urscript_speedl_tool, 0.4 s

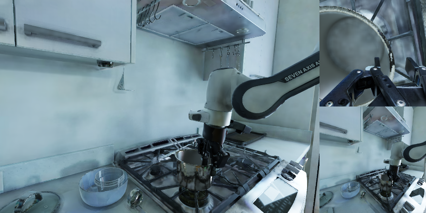R 181 268 542, -5 99 9, 37 10 -92, 43. Camera 401, 0 10 100, 100 -3 0

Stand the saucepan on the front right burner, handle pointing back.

speedl(in_tool([0.001, 0.000, -0.001, 0.00, 0.00, 0.00]), a=5)
rq_move(255)
